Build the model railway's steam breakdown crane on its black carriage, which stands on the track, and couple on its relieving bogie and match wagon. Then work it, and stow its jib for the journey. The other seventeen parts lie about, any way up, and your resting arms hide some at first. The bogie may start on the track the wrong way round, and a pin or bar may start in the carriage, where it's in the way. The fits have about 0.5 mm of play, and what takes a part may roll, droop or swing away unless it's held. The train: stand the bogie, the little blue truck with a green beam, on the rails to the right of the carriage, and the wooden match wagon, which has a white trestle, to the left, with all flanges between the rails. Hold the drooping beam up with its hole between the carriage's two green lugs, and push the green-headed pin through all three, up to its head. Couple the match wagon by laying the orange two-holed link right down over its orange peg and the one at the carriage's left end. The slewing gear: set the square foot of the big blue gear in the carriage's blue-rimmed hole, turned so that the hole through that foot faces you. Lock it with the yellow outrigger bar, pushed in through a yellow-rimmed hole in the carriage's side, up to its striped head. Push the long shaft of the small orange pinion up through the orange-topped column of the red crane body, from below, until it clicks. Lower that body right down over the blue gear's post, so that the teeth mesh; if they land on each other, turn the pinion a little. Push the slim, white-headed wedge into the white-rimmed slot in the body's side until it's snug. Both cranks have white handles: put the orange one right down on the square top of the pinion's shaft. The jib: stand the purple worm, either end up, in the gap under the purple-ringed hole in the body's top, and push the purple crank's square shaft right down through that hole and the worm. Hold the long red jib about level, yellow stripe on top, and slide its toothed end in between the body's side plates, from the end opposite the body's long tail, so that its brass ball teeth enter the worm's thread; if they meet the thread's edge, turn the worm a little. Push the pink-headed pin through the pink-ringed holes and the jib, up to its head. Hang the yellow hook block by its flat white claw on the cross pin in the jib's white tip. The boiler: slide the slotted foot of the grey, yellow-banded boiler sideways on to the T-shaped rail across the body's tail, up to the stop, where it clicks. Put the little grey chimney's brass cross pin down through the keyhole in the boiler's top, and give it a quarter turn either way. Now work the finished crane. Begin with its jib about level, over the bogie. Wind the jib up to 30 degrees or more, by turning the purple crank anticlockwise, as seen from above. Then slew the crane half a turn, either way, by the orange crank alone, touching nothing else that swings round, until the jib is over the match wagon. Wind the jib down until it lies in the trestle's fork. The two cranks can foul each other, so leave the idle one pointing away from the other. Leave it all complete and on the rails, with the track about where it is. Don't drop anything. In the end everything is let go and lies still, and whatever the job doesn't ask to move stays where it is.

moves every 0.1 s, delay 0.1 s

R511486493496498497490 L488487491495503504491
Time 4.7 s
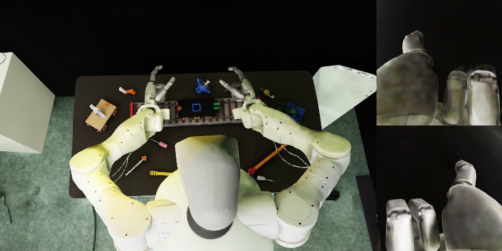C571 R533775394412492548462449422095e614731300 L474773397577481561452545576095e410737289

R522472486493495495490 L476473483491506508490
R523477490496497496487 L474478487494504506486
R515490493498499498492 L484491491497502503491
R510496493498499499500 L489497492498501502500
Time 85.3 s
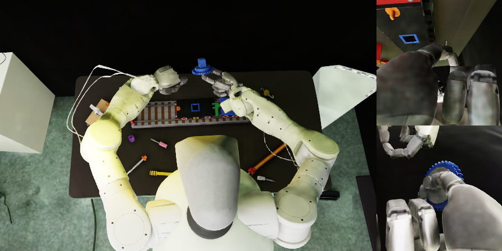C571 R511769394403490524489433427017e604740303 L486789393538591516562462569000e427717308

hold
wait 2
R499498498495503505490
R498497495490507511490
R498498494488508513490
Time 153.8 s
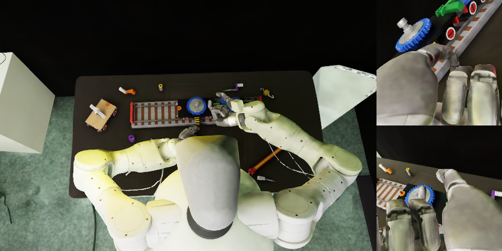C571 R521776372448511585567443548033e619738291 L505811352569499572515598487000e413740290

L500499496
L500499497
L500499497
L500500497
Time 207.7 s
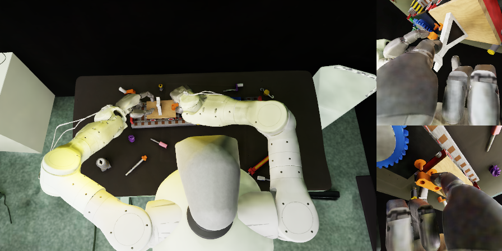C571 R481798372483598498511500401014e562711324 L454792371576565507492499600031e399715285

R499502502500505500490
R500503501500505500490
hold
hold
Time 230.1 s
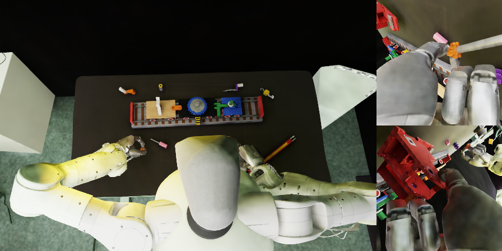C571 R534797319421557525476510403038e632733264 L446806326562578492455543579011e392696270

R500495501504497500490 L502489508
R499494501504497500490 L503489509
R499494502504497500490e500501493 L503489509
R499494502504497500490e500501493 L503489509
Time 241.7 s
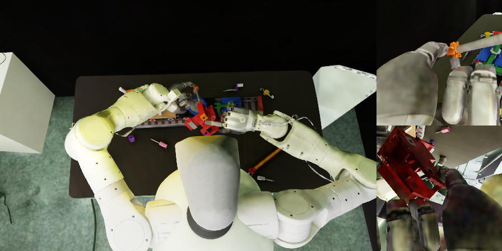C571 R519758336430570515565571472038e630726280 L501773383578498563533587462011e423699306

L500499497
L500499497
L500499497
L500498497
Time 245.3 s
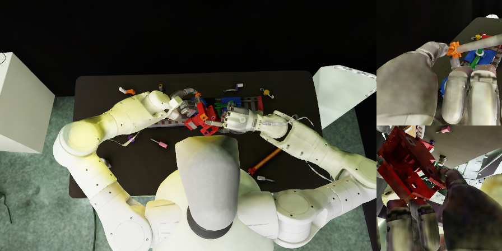C571 R519758336430570515565571472038e630726280 L503767373578498563532587462011e416696300

L500499498
L500498497
L500498497
L500498497
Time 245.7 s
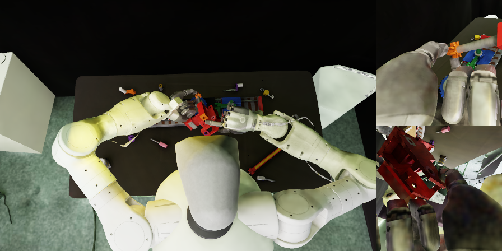C571 R519758336430570515565571472038e630726280 L503767372578498563532587462011e416696300

hold
L499499498
L500499498
L500498497
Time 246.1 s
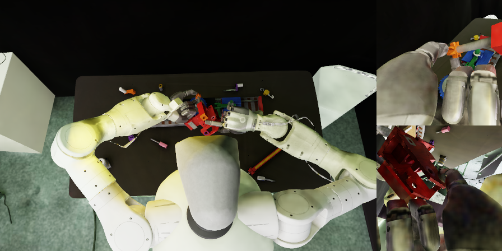C571 R519758336430570515565571472038e630726280 L503766371578498563532587462011e415695299

L500498497
L500498497
hold
L500499499
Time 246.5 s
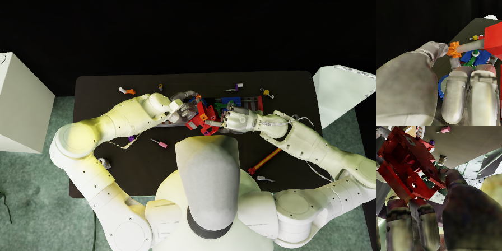C571 R519758336430570515565571472038e630726280 L503765370578498563532587462011e415695299

L500499498
L500498497
L500498497
L500498497
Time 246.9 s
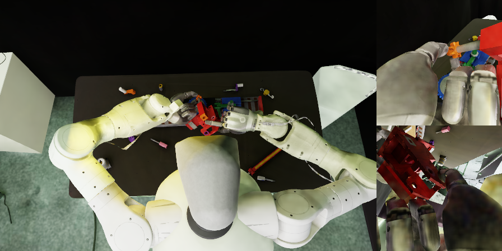C571 R519758336430570515565571472038e630726280 L503765369578498563532587462011e414694298

L500499498
L500499498
L500498497
L500498497
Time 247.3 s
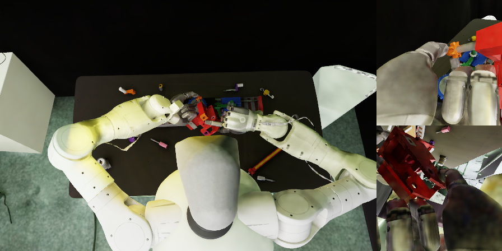C571 R519758336430570515565571472038e630726280 L504764368578498563532587462011e414694298

L500498497
L500498497
hold
L499499499
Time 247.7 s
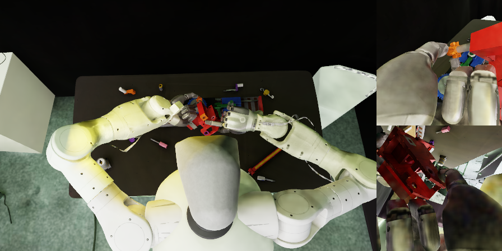C571 R519758336430570515565571472038e630726280 L504763366578498563532587462011e413693297

L500499498
L500498497
L500498497
L500498497
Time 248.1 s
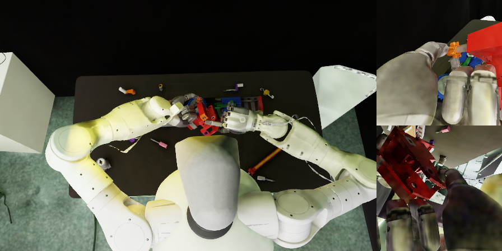C571 R519758336430570515565571472038e630726280 L504763365578498563532587462011e413693297

L500499498
L500499498
L500498498
L500498497
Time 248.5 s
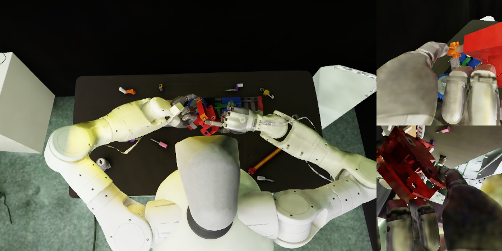C571 R519758336430570515565571472038e630726280 L504762364578498563532587462011e412693296

L500498497
L500498497
hold
L500499498
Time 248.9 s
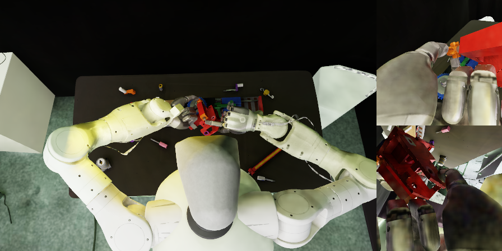C571 R519758336430570515565571472038e630726280 L504762363578498563532587462011e412692295

L500499498
L500498497
L500498497
L500499498
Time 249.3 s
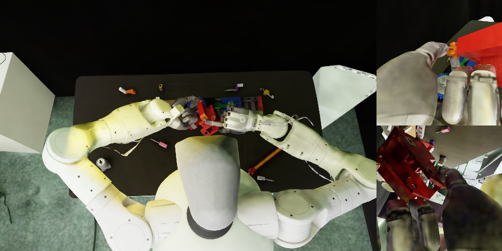C571 R519758336430570515565571472038e630726280 L505761362578498563532587462011e411692295

L500499498
L500498497
L500498497
L500499498
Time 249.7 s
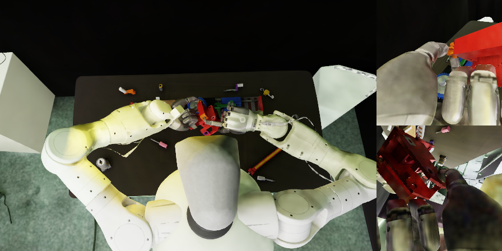C571 R519758336430570515565571472038e630726280 L505760361578498563532587462011e411692295

hold
hold
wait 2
L500499499500500500514
hold
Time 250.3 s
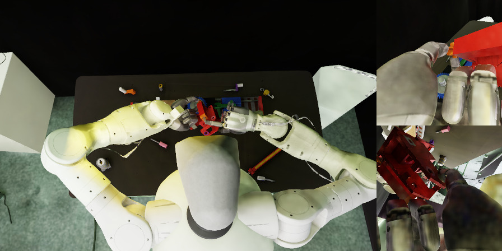C571 R519758336430570515565571472038e630726280 L505760361578499563532587462011e411691294

hold
L500500501500500500491
L500500501500500500489
L500500500500500500495
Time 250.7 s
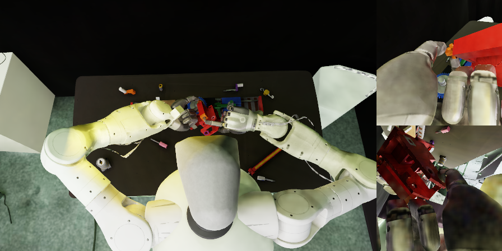C571 R519758336430570515565571472038e630726280 L505760361578499563532587462012e410691294

hold
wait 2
L499500499500500500512
L499499499500500500512
L499498499500500500513
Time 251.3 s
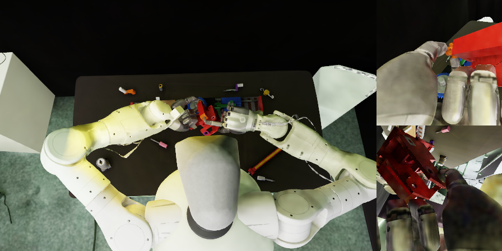C571 R519758336430570515565571472038e630726280 L505760361578498563532587462019e410691294

L499499498500500500508
L496500499
L493501501
L492501501
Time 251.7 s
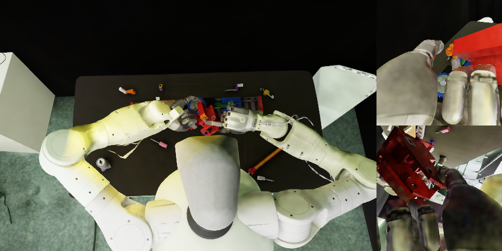C571 R519758336430570515565571472038e630726280 L503759360578498563533587462026e409691293

L493501502
L494501502
L495501501
L496501500
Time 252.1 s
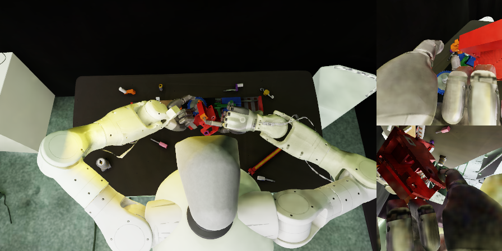C571 R519758336430570515565571472038e630726280 L501760361578498563533587462026e408691292

L496501500
L496501501
L496500501
L496500501
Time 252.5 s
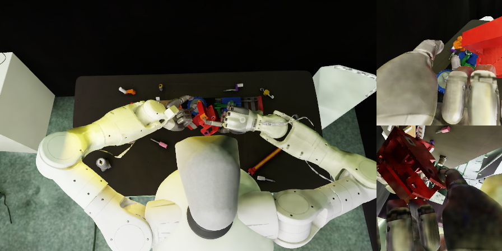C571 R519758336430570515565571472038e630726280 L499760361578498563533587462026e408691291

L496501500
L496501500
L496501501
L496501501
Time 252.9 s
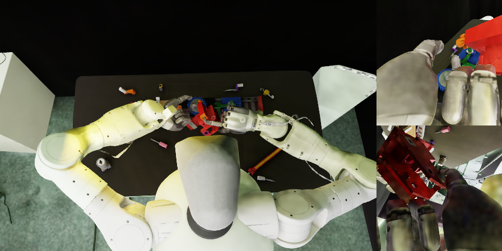C571 R519758336430570515565571472038e630726280 L498760361578498563533587462026e407691291

L496501500
L496500500
L496500501
L497501501
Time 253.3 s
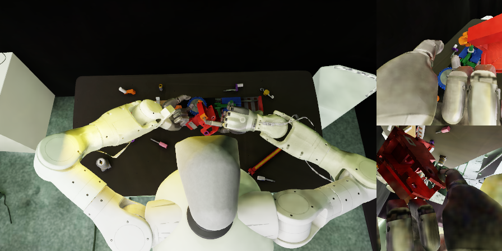C571 R519758336430570515565571472038e630726280 L496760362578498563533587462026e406691290

hold
hold
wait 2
R499498501497501501490 L496496499502501502500
R499497502494503502490 L491492499505501504500
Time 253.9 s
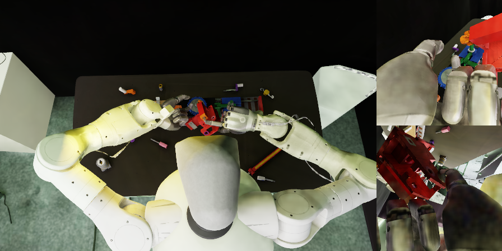C571 R519758336430570515564571470038e630726280 L495760362578498562531587463026e406691289

R499496503494504501490 L489491500506501504500
R499496503494504501490 L489491501506501504500
R500496503494503501490 L490493500505501504500
R499498504495503501490 L490493501504501504500
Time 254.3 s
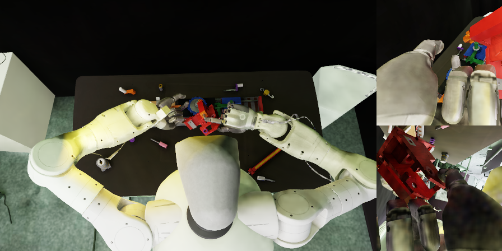C571 R519756338429570512561568460038e630726280 L491756361579498561525592470026e403689285

R498499505495503501490 L489492503504501503500
R498499505495503501490 L489492503504501503500
R499499506495503501490 L489492503504501503500
R499499506495503501490 L489492503504502503500
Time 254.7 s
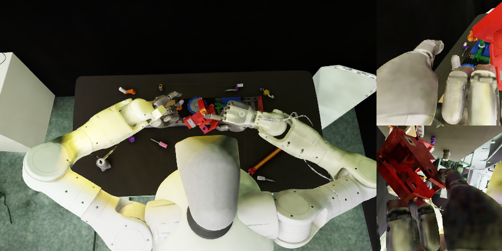C571 R518756340429570510558566453038e629726281 L486753362581499559520595475026e402687282

R498499506495503501490 L488492503505502504500
R497500509493504501490 L490494504506501505500
R496501512491505502490 L493497504507501505500
R496501513491505502490 L494498505507502505500
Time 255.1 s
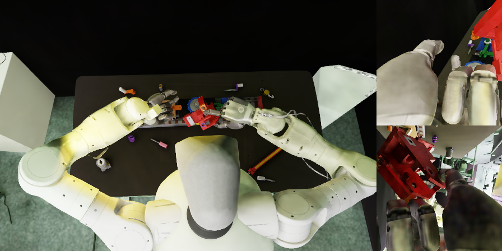C571 R517756343428569507554561443038e628727283 L482750364582500557513598483026e401686280

R496501511493504501490 L495498504506502504500
R496501511494504501490 L497498502503501502500
R496503512493504502490
R496503513493504502490
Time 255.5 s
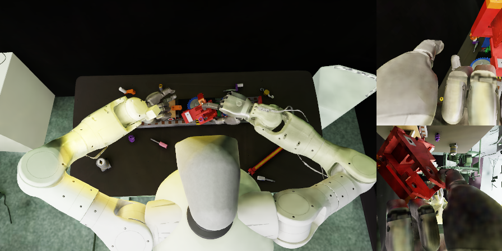C571 R515757348427569504549556433038e626729286 L481750365583500556509599487026e401685279

R496503513493504501490
R497502509495503501490
R497503509495503501490
R496504512494503501490
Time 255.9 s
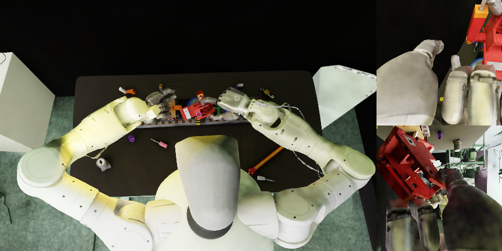C571 R514758353427568502545550426038e623732289 L481750365583500556509599487026e401685279

R495504512493503502490
R496504512493504502490
R497504511494504501490
R496504511494503501490
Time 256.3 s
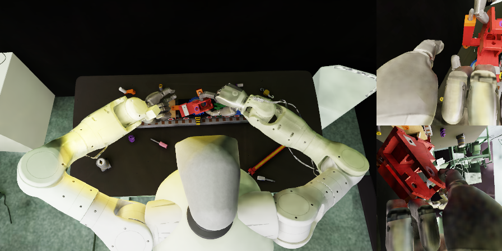C571 R512760358425566499539543419038e620734291 L481750365583500556509599487026e401685279

R496505511494503501490
R496505512494504501490
R496505512493504501490
R496504510494503501490
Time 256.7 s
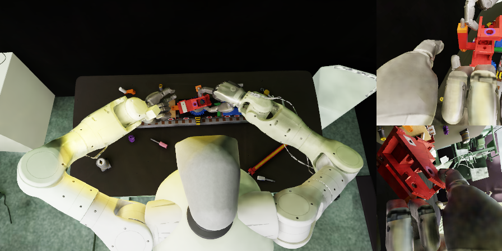C571 R510762363424565497534536413038e617736294 L481750365583500556509599487026e401685279

R496505509494503502490
R497506510494504502490
R497506509494503501490e494499507
R497505508494503501490e495498507
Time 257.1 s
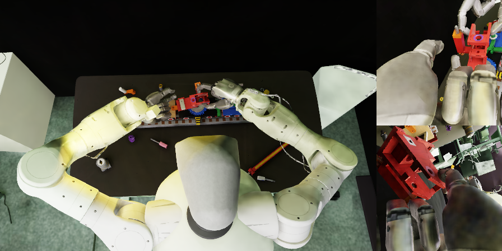C571 R509765367423563495529528409038e615737296 L481750365583500556509599487026e401685279

R497504508495503501490
R498504505496502501490
R498503504496502501490
R498504504496502501490 Le503495501
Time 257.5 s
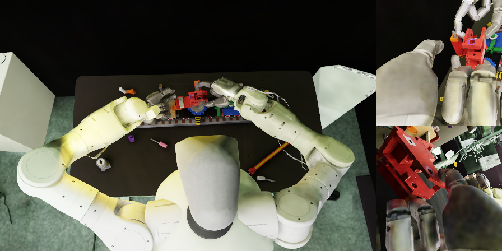C571 R508766370422562494525522406038e613737298 L481750365583500556509599487026e401685279

R498504504496502501490 Le503495501
R498504504495502500490
R498504504496502500490
R499503504497502501490
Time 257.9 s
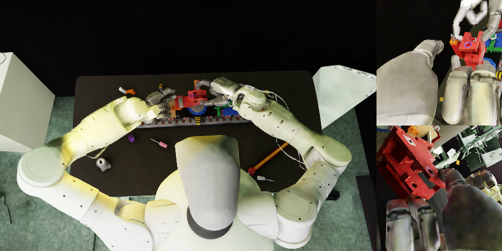C571 R507768371421561493522517404038e611738299 L481750365583500556509599487026e401684279

R499502503497502501490
R499502502497501501490
R499502502
R499502501497501500490
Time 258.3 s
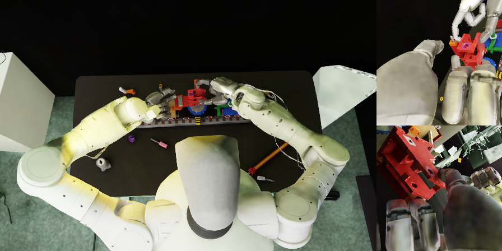C571 R507769373420560492520513403038e610739299 L481750365583500556509599487026e401684279

R499502501496502500490
R499503501497502501490
R499503501497502501490
R499503501496502501490
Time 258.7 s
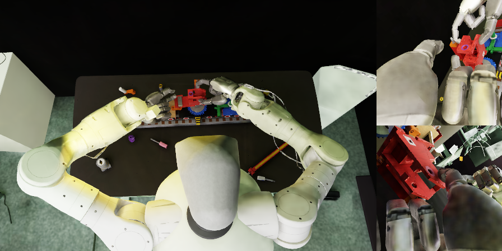C571 R507770373420559492517509402037e609740300 L481750365583500556509599487026e401684279

R499503501496502501490
R499503501496502501490
R499503501496502501490
R499503501497502500490
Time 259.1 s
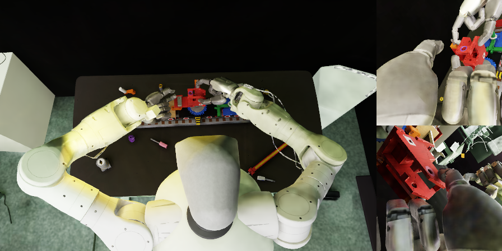C571 R506772374419558491513503401037e609740300 L481750365583500556509599487026e401684279

hold
hold
hold
hold
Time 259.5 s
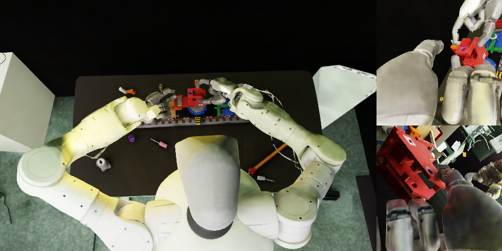C571 R506772374419558491512502401037e608741300 L481750365583500556509599487026e401684279

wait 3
R500501500
R500503500499500500490
R499504500
R499503500
R500503500
R500503500
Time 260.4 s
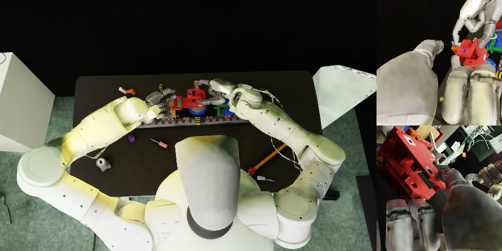C571 R506773374419558490513501401037e608741300 L481750365583500556509599487026e401684279

R500503501
R500503501
R500504500
R500504500
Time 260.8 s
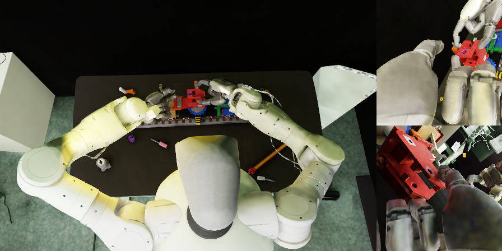C571 R506775374419558490513501401037e608741300 L481750365583500556509599487026e401684279

R500504500
R500504500
R500503500
R500502501
